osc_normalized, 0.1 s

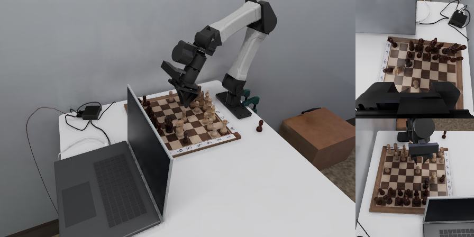R 254 29 104, 49 4 -87, 8 -100 0, 28. Camera 584 732 644, -31 -72 -62, -92 39 0

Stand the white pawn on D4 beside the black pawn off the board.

[0.004, -0.001, 0.004, 0.002, -0.004, -0.001, 0.21]
